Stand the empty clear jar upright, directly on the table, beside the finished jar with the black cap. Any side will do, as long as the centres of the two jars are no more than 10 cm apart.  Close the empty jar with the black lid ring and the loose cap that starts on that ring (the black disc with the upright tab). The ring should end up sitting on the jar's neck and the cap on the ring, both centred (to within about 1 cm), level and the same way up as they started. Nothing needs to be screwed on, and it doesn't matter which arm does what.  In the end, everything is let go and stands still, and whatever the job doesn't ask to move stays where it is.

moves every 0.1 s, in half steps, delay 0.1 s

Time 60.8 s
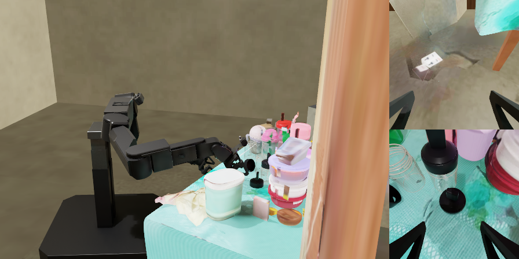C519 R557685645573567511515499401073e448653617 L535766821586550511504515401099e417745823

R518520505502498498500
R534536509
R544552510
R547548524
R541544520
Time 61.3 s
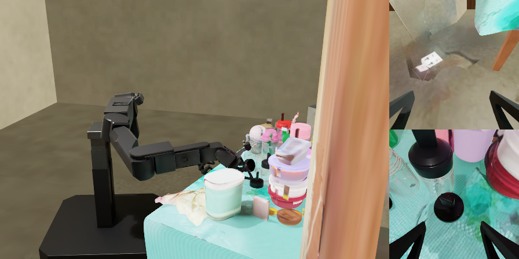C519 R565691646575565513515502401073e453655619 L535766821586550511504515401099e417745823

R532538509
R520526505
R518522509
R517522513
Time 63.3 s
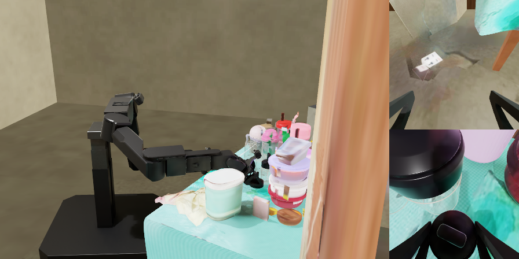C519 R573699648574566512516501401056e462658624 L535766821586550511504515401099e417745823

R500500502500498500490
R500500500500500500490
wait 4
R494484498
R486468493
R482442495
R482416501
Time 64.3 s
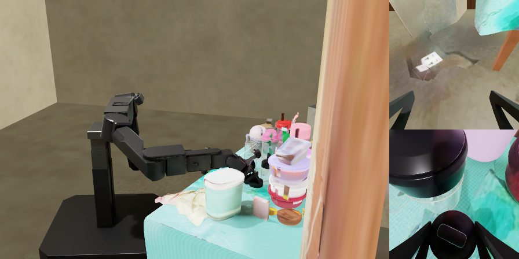C519 R571696648572569512516500401056e461656623 L535766821586550511504515401099e417745823

R486392509502500494490
R487386521502500494490
R493394536502504492490
R496410546502508492490
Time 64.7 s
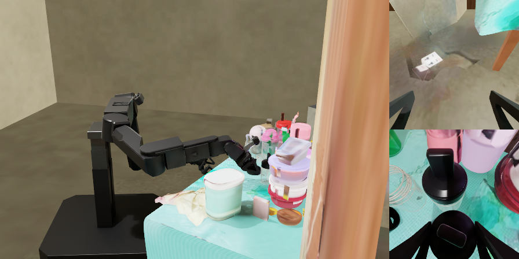C519 R569679650572568508511500401056e461652623 L535766821586550511504515401099e417745823

R498444546500516494490
R504458548500522494490
R502472552500522496490
R502472548500524496490
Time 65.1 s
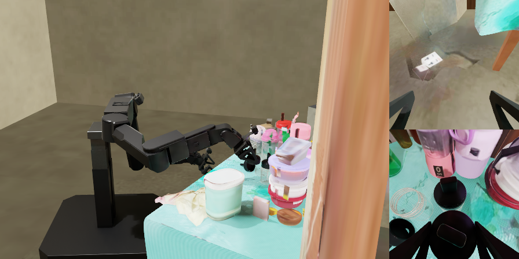C519 R569673655573567493489501401056e466650627 L535766821586550511504515401099e417745823

R500480548498524498490
R502482548498524498490
R504484550498524496490
R506484544498522496490
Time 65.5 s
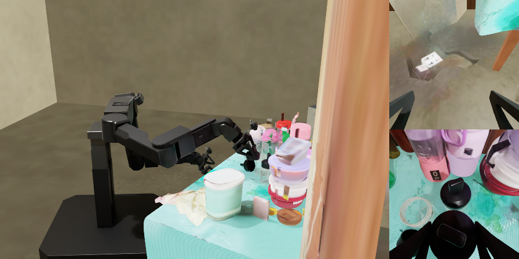C519 R569672661571567478470500405056e472648633 L535766821586550511504515401099e417745823

R505486536500512498490
R503486524500512498490
R501486514500514498490
R505486520500512498490
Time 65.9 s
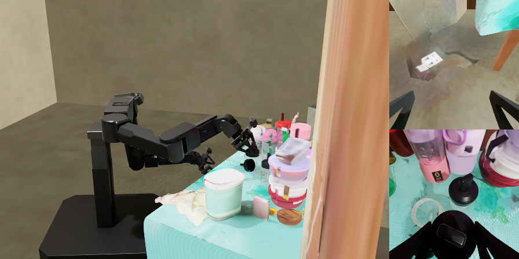C519 R569672667567568471460500408056e479646639 L535766821586550511504515401099e417745823

R505486516498514496490
R506488510498514498490
R503490512500512498490
R504486506500508496490
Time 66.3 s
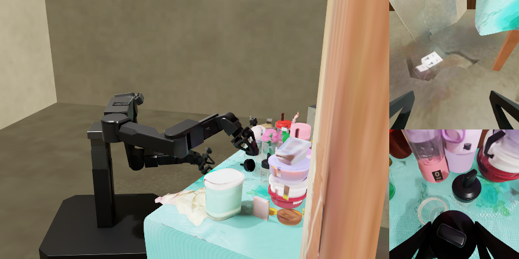C519 R570672670564567464452499413056e483644644 L535766821586550511504515401099e417745823

R504488502
R502488496
R502488496
R502488498
R502488498
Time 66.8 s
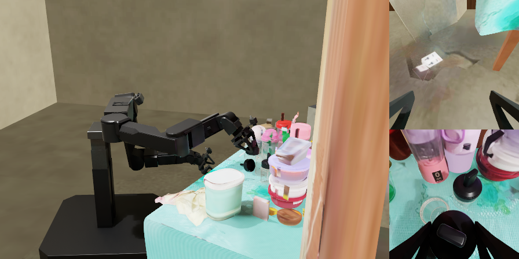C519 R570672670565567463451499413056e483643645 L535766821586550511504515401099e417745823

R502490498
R502494498
R500496500
hold
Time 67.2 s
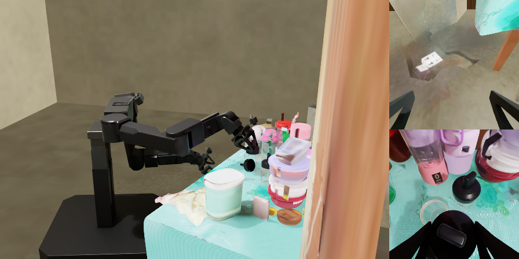C519 R570671670565566463451499413056e484643647 L535766821586550511504515401099e417745823

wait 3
R518500507
R534502511
R553508516
R555518514
R538524506506504506490
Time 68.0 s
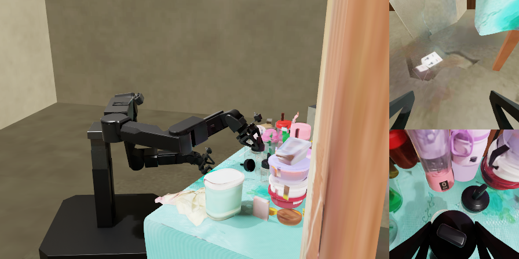C519 R579668673567564463452500412056e487644650 L535766821586550511504515401099e417745823

R516542497504504506490
R508544492
R504552500
R504544502
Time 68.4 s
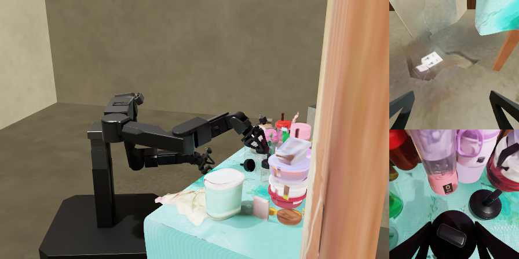C519 R582674672565565462450500413056e490646654 L535766821586550511504515401099e417745823

R502534504
R500530504
R498534502
R498534504
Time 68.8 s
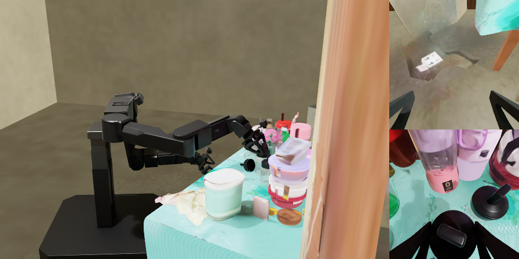C519 R582677673566565462450500413056e490649654 L535766821586550511504515401099e417745823

R498532504
R498530504
R498522506
R498520506
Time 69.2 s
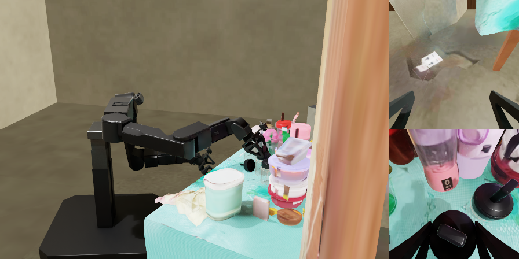C519 R582679672565565462450499413056e490650654 L535766821586550511504515401099e417745823

R498516504
R498516506
R498516506
R498516506
R498512504
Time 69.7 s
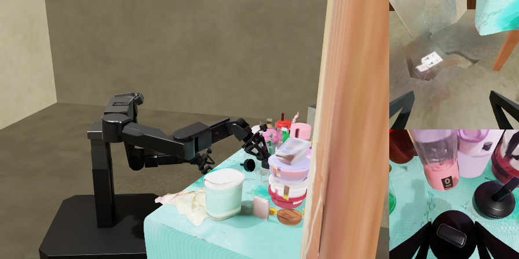C519 R582680673565566463450500413056e490651654 L535766821586550511504515401099e417745823

R500508504
R500508502
R500508502
R498508502
R498506502
R500506500
R500506500
R498506500
R498506502
R500506500
R500504500
R500504500502500502517
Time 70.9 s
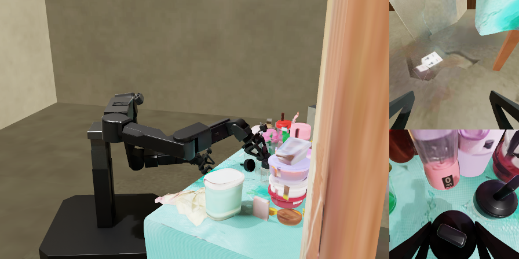C519 R582680673565566463450500413056e490652654 L535766821586550511504515401099e417745823

R498504500500500502517
R500500498500500500513
R504484496
R502480494
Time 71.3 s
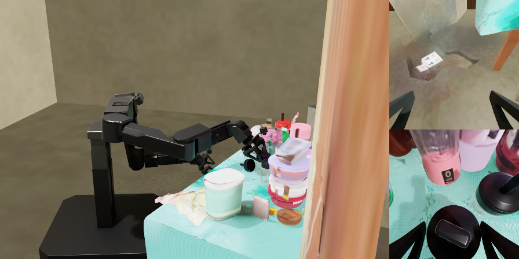C519 R582684674564568464451500413072e490652654 L535766821586550511504515401099e417745823

R502486494
R502486494
R492476502
R480470507
R463456522
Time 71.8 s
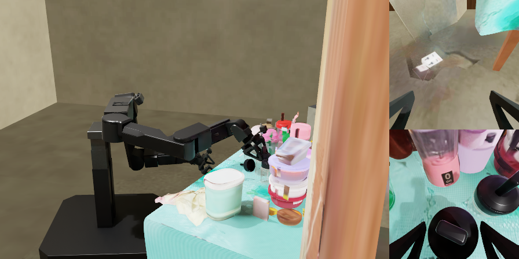C519 R579679676564568464450501413072e490648654 L535766821586550511504515401099e417745823

R449448530
R443438528
R443436526
R455454520
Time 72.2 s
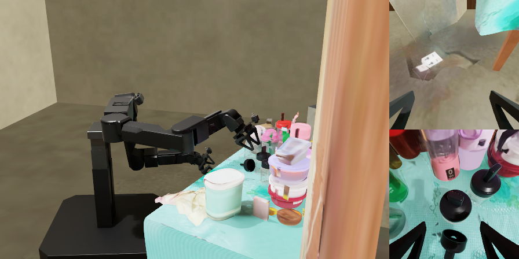C519 R570669681564568464450501413072e488641653 L535766821586550511504515401099e417745823

R467470513
R482492501
R490500494
R494504490
